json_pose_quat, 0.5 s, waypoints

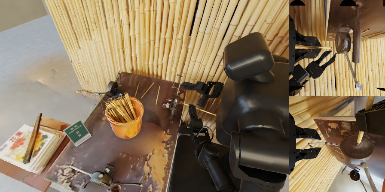R 221 -373 128, 73 -48 -49, 66 29 69, 30. L 144 -225 82, 29 -96 0, -8 -2 100, 8. Camera 251 476 840, 22 -66 -72, -95 -32 0
{"right": {"position": [0.221, -0.373, 0.128], "rotation": [0.500, 0.588, 0.630, 0.083], "gripper": 0.030}, "left": {"position": [0.144, -0.225, 0.082], "rotation": [0.695, 0.703, 0.076, 0.131], "gripper": 0.008}}

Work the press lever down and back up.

{"right": {"position": [0.221, -0.372, 0.127], "rotation": [0.500, 0.587, 0.631, 0.083]}, "left": {"position": [0.145, -0.239, 0.070], "rotation": [0.698, 0.696, 0.116, 0.122], "gripper": 0.000}}
